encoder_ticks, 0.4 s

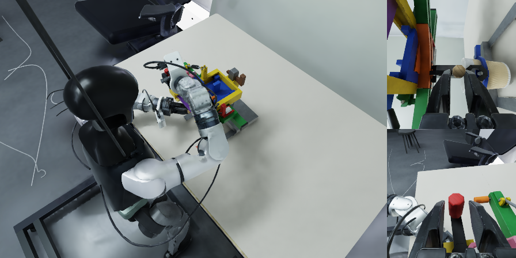R joints -90 -29 36 -3 81 57 4, 270 130 245, 18 90 -39, 98 -19 0, 28. L joints -13 45 -12 -11 49 -33 1, 286 48 112, 62 -79 1, 1 0 -100, 15. Camera -35 -357 824, 34 40 -85, 76 -65 0
1019,1714,2456,2011,2970,2699,2093,28,1898,2556,1907,1925,2603,1675,2060,15

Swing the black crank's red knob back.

1019,1714,2456,2011,2970,2699,2093,28,1822,2571,1869,2011,2578,1579,2087,10
